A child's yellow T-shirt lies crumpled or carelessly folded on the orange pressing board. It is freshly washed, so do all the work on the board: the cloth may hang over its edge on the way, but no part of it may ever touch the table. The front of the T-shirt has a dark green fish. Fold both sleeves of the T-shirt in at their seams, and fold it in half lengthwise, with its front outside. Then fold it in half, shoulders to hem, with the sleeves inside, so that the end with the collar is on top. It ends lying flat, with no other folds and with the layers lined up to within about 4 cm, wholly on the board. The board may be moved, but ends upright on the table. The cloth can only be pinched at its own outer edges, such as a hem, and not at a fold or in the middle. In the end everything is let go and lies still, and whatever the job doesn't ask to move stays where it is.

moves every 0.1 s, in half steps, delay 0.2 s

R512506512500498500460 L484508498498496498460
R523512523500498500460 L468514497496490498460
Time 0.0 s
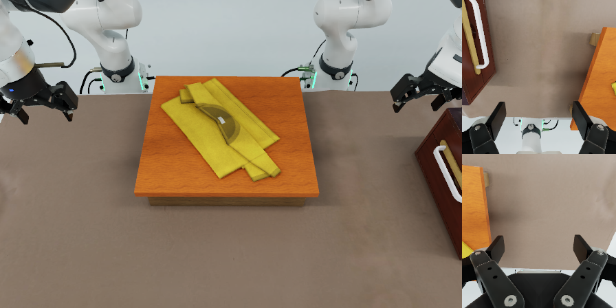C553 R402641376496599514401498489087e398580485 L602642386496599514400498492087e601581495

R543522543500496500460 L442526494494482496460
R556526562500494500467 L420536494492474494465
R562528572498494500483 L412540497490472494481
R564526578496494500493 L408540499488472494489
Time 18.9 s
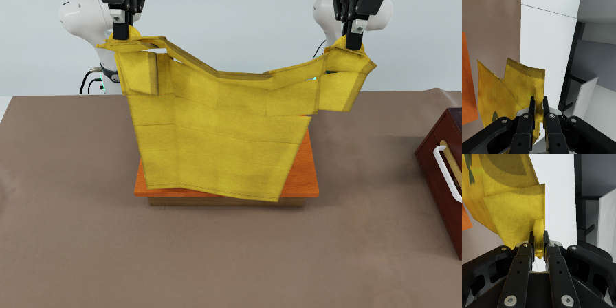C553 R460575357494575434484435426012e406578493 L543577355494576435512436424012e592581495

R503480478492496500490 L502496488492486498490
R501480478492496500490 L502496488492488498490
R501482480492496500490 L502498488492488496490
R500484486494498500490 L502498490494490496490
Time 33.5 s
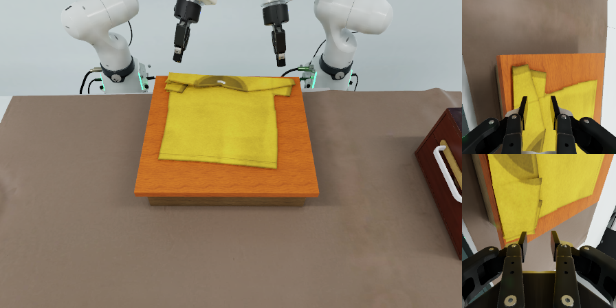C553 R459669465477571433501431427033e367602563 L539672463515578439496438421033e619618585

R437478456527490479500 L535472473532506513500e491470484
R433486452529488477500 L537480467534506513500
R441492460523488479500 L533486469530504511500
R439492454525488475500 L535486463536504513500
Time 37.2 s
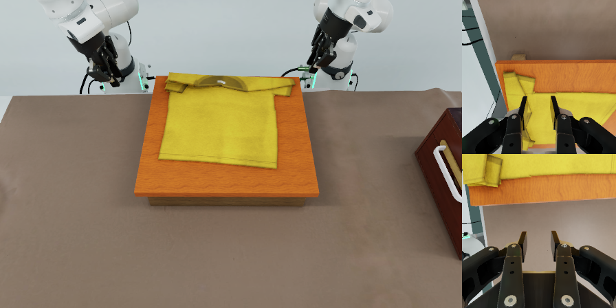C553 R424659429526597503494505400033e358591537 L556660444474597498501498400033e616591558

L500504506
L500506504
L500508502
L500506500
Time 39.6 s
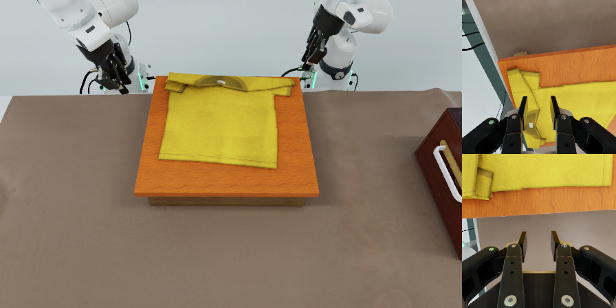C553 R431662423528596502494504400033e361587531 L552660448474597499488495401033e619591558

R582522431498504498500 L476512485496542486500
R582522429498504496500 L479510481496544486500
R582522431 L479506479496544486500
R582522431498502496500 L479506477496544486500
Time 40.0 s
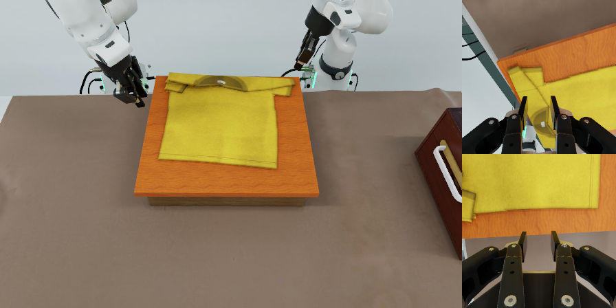C553 R443665415529596501493503400033e369581520 L547661449476597500471493405033e620590556

R582522429496502496500 L479506477496544484500
R582522429 L479506477494544484500
R580522428 L479508477494544484500
R582522429496498498500 L479508477494544484500
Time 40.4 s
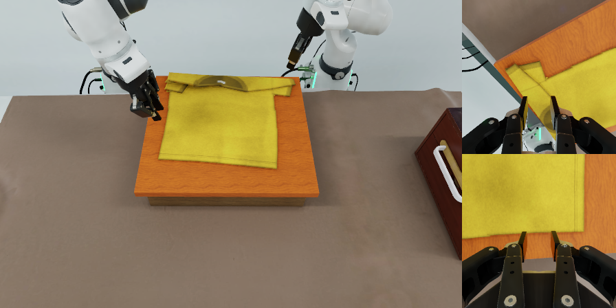C553 R454669406531595500491503400033e378578509 L543662450478598502453492412033e620588551

R582522429494498498500 L479508477496544486500
R582526427494498498500 L477508475494546486500
R580530428494500498500 L475508475494548484500
R570526436 L477508475494542484500
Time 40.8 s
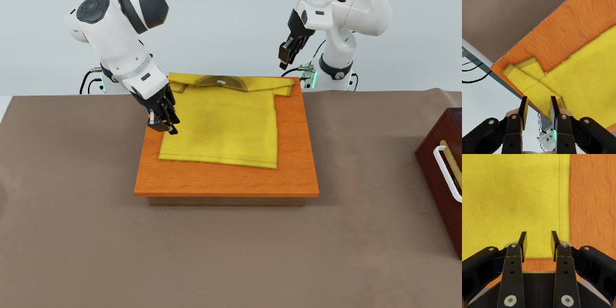C553 R465672398533594499490502400033e390577500 L539663451482598503437491423033e620586547

R564534440 L473508477494546484500
R560540444 L469510475494552484500
R551536454494498500500 L465510475493558482500
R541530461494496500500 L461512475493560482500
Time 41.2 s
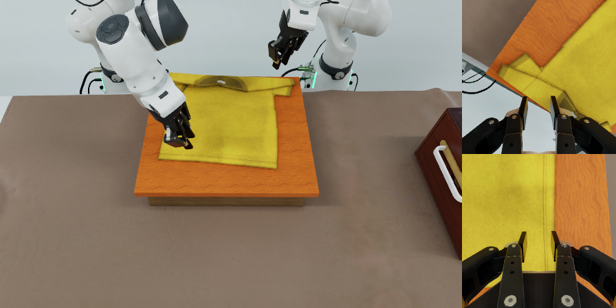C553 R474678390534594499489502401033e402578493 L535664452486599504423491437033e619584543

R529516473494496500500 L459512477493562482500
R519500483 L459512477493562482500
R514490490 L459512475493562482500
R512486494 L459512475492562484500
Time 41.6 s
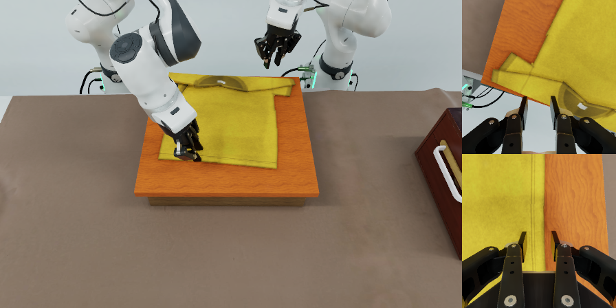C553 R479684385533594498490502401033e410580488 L528665453492600502407493463033e617582537

R510486496 L459514473490560488500
R510488496 L457514473488560492500e461486463
R508490498 L459514473486560496500e469490471
R506492500 L461514475484560498500
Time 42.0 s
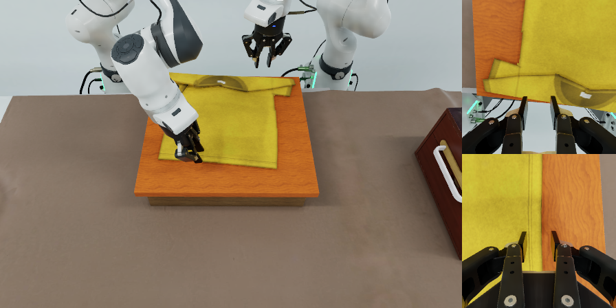C553 R480684385533594498490501400033e411580488 L522666453495600500401495486033e615581534

R504494502 L461514477484560500500
R500496502 L463518479484560500500
R498498502 L465522481484560500500
R498498502 L465524483484558502500
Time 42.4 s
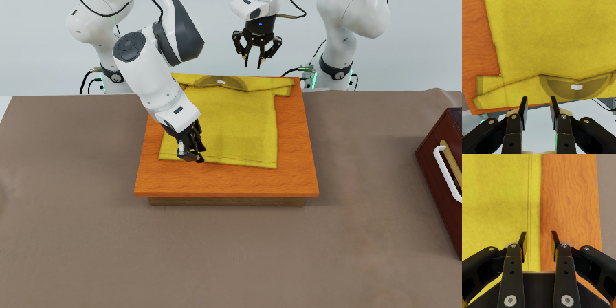C553 R481683384534594497491500400033e411580488 L515666453490599495401491514033e613580532

R498498504 L465524481482558501500
R500498504 L465524481482558501500
R500498504 L465524481484560502500
R500498504 L465524483484560502500
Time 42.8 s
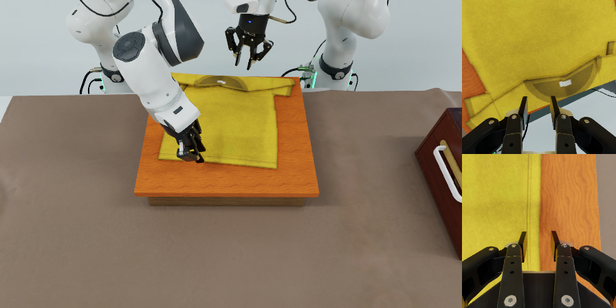C553 R481683384534594497491500400033e411580488 L508667454483598490409489540033e614580531

R500498504 L463524483484560502500
R500498504 L461526483484558502500
R500498504 L460526485484558504500
R500498504 L458526485484558504500
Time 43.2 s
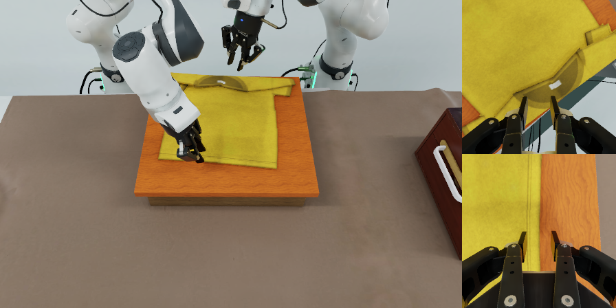C553 R481683384534594497491500400033e411580488 L502668454476596488424489564033e615580529

R498500504 L458528487484558504500
R498502504 L456528489486558504500
R498502504 L454528491486558504500
R498502504 L452526493488558506500
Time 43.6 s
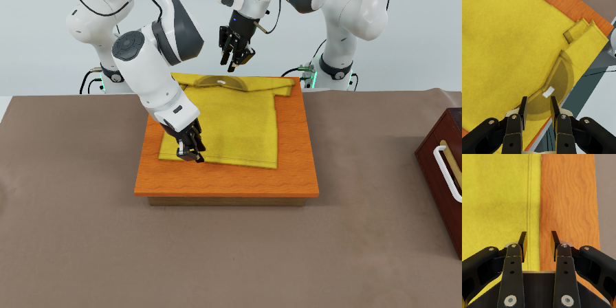C553 R481682384534594496491499400033e411580488 L497669454468594486444493583033e615580525

R500502504 L450530492488556506500
L448534492490552504500
L450544490492538502500
L454548489494526500500
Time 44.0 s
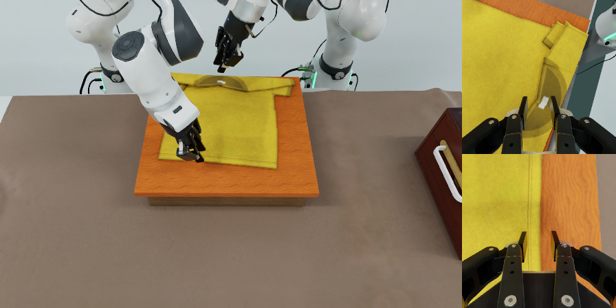C553 R481682384534594497491500400033e411580488 L490670456460591489468497595033e614579521

L458546487496516498500
L462542485498512496500
L469536483498510496500
L475526481498510496500
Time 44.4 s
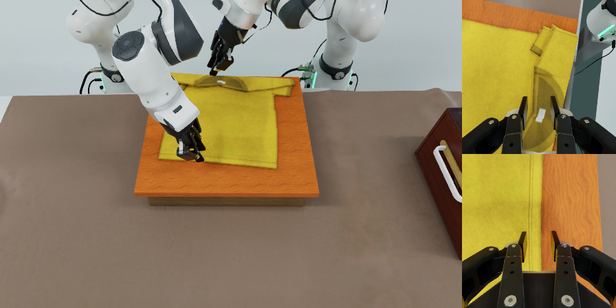C553 R481682385534594497491500400033e410580488 L485674457457590491479499598033e610579517

L475524479498508496500
L475524479498508496500
L473526481500506496500
L471528481500506496500
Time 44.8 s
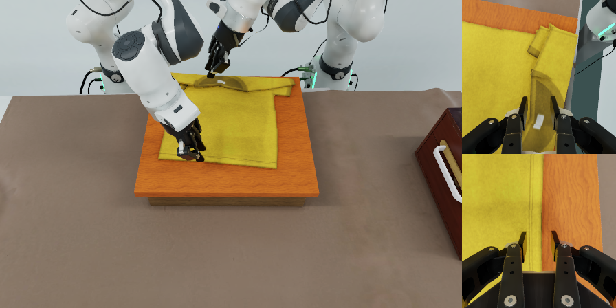C553 R481682385534594497491500400033e410580488 L483677457457590492480500598033e608578516

L473526481500506496500
L475522479498508496500
L479518479498508496500
L483516479498506496500
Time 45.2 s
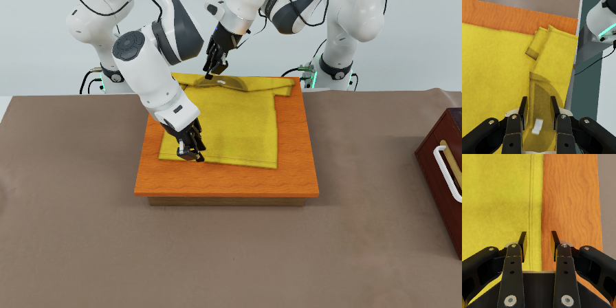C553 R481682385534594497491500400033e410580488 L482678458457590492480499598033e606578515

L485514480498506496500
L485514480498506496500
L487516480500506496500
L491514484
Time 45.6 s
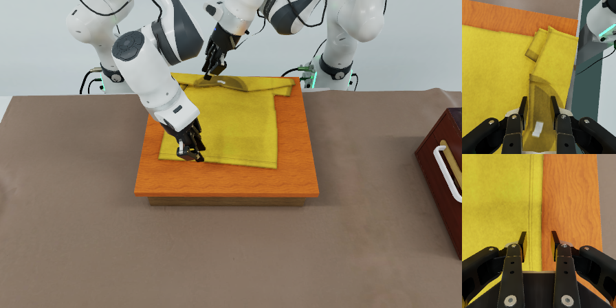C553 R481682385534594497491500400033e410580488 L481679457457590492481500598033e604578514

L494510492
hold
L502498506
L506494508
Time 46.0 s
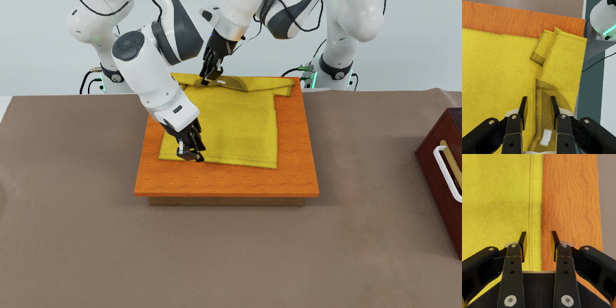C553 R481682385534594497491500400033e410580488 L479681454459591492483501599033e600578513

L508494506
L508494504
L508494504
L508494504
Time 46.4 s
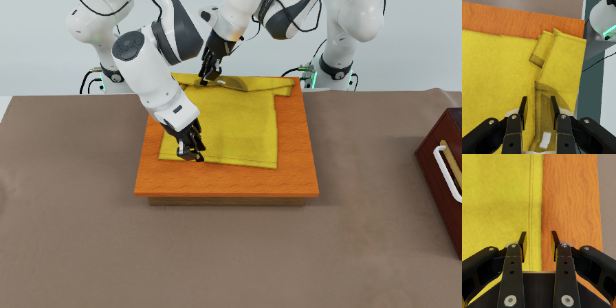C553 R481682385534594497491500400033e410580488 L478681454459591493483500599033e600578513

L506494504
L506494504
L506496504
L504500504
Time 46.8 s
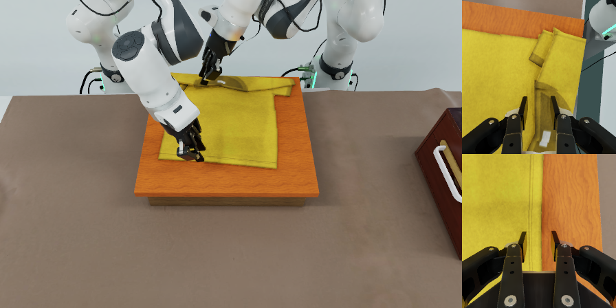C553 R481682385534594497491500400033e410580488 L479681455459591493483500599033e600578513

L504502502
L504504502
L504506502
L504504502
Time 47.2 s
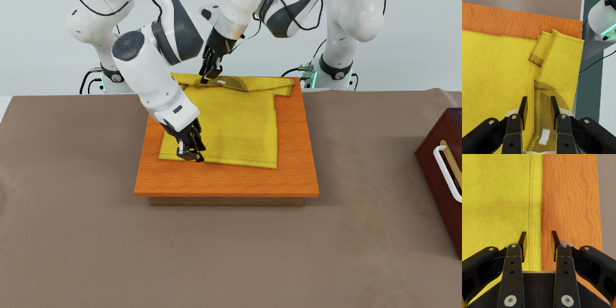C553 R481682385534594497491500400033e410580488 L479680455459591493483500599033e601578513

hold
hold
hold
hold
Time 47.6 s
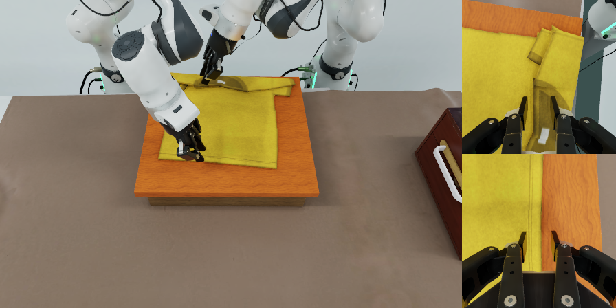C553 R481682385534594497491500400033e410580488 L479681455459591493483500599033e601578513

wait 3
R498506500 L498506498
R498510502 L498512498
R498512502 L498514498
R500516502 L496518498
R500518500 L496520498
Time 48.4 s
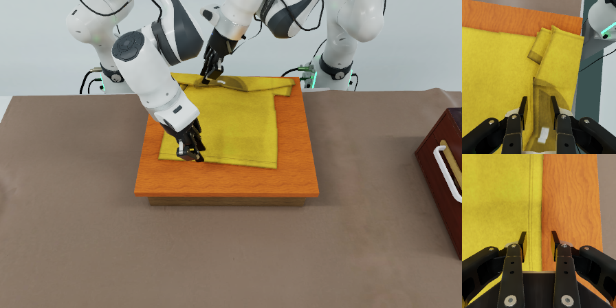C553 R481683385534594497491500400033e410580488 L480681455459591493483500599033e601578513

R500518500 L494520498
R500520498 L492522496
R502522496 L490526494
R504522496 L490526494
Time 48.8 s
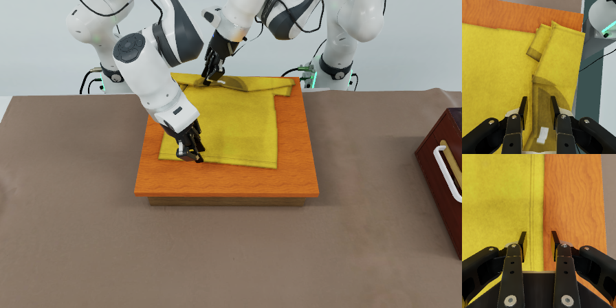C553 R480684385534594497491500400033e410580488 L480682456459591493483500599033e601578513

R504524494 L488528492
R506526494 L488532492
R506526492 L486530490
R506528490 L486532490
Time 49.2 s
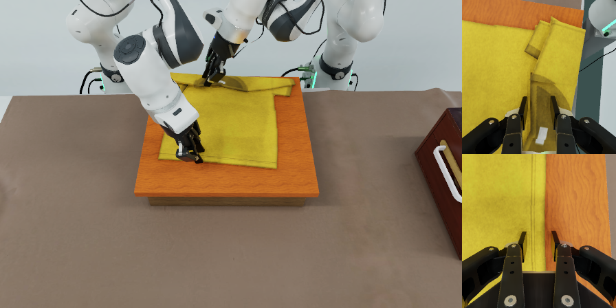C553 R480686386533594497490500400033e411580488 L481684456458591493483499599033e601578513

R504528488 L486532490
R504528488 L486532490
R504526488 L486532490
R500500500500500500500 L500500500500500500500
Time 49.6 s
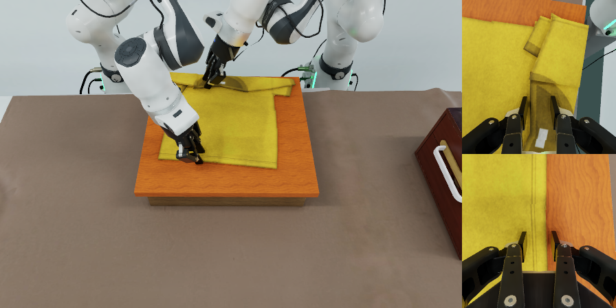C553 R480687386534594497489500401033e411580488 L481686456458591493483499599033e600578512

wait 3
R502506498
R502510496
R502512494
R504518492
R504524490
R504524488
R504524488
R504524488
R504524488
R504524488
R504524490
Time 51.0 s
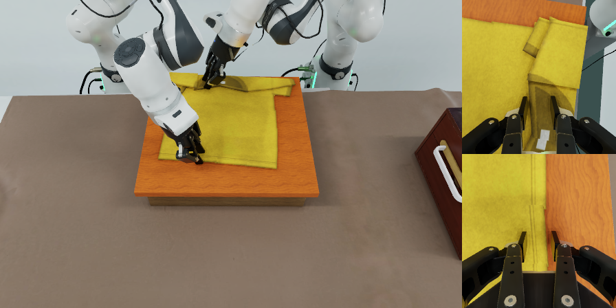C553 R480687386534594497489500401033e411580488 L481686456458590493483499599033e600578512

R504524490
R504524490
R500500500500500500500
hold
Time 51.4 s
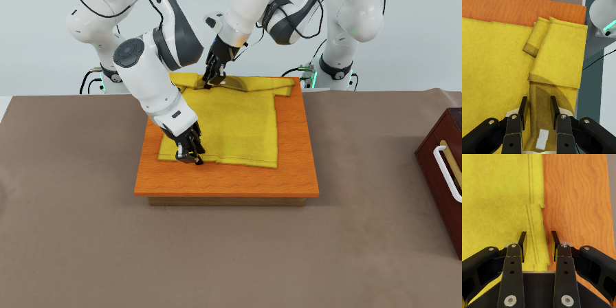C553 R480687386535594496488501401033e411580488 L481687456458590493483499599033e600578512

hold
hold
R502500496500500500466 L494500494500500500466
R504498492500500500466 L490498490500500500466
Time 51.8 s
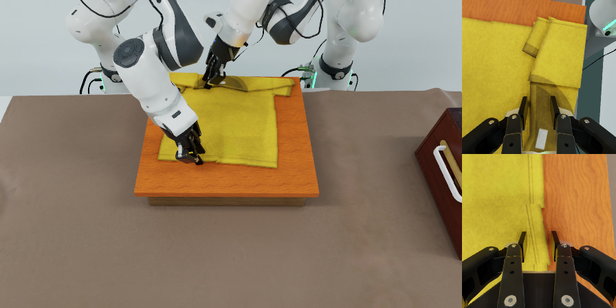C553 R480687386535594496488501401033e411580488 L481687456458590494483499599033e600578512

R504498490500500500466 L488498488500500500466
R502502494502500500481 L490504488500500500483
R502502494502500500488 L488502490500500500488
R504502494502500500488 L488502490500500500488
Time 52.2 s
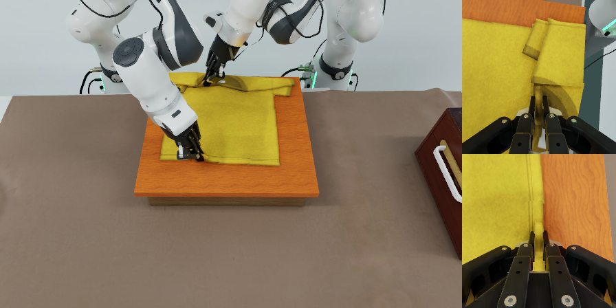C553 R480687386535594496488500401012e411580488 L481686456458590494483499599012e600578512

R504502494502500500488 L488502490500500500488
R504502494 L486502490
R504502494 L488502490
R504502494 L488504492
R504502496 L490506494
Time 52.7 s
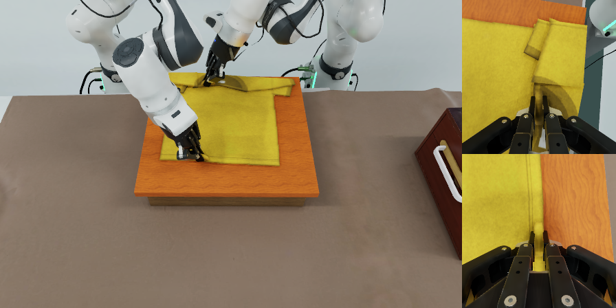C553 R480687385535594496488500401011e411580488 L481686456458590494483499599012e600578512

R502502496 L492506498
L494504500
hold
hold
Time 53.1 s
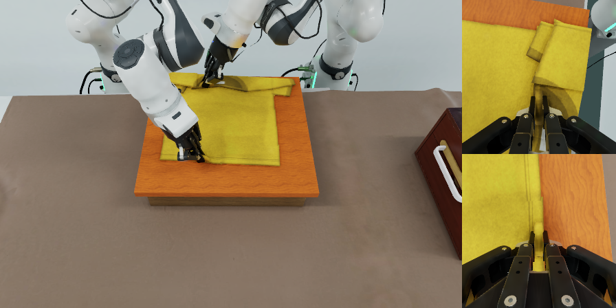C553 R481687385535594496487501401011e412581487 L479686455458591493483499598012e598578512

hold
hold
R498496494 L500484502498502506490
R498492486 L500470504498504510490
R497486468 L502440504495508518490
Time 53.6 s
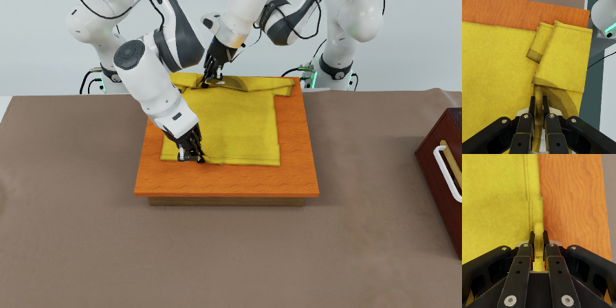C553 R481687384535594497488501401011e412581487 L479686455458591493483499599012e598578511

R499480452 L504412504491510526490
R500480450 L508406506491510526490
R502482444 L514398512485514528490
R502486440 L517400517477518525490
